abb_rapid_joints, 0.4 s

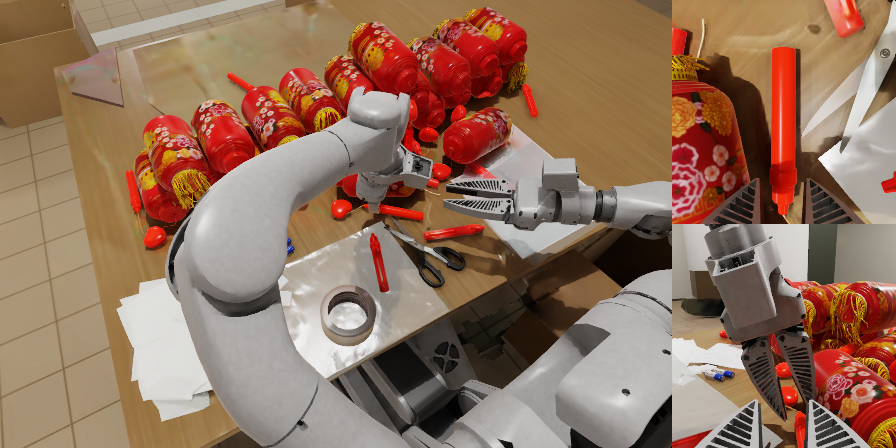R joints -154 -30 77 -161 75 -27 31, 348 -189 135, 75 62 -22, 64 -77 0, 31. L joints -43 19 112 -105 -41 27 -56, 473 -106 47, 20 -22 -95, -65 70 -30, 29. Camera 55 287 749, 48 -33 -81, -56 -83 0
T_ROB_R: MoveAbsJ [-154.3,-30.0,77.3,-160.5,75.2,-26.5,31.0], vmax, fine, tool0;
T_ROB_R: g_MoveTo 31.3;
T_ROB_L: MoveAbsJ [-43.0,18.9,111.5,-105.3,-41.1,26.9,-55.8], vmax, fine, tool0;
T_ROB_L: g_MoveTo 28.8;

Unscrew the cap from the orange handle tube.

T_ROB_R: g_MoveTo 32.9;
T_ROB_L: MoveAbsJ [-41.1,17.5,112.6,-104.9,-40.3,27.6,-53.7], vmax, fine, tool0;
T_ROB_L: g_MoveTo 29.1;
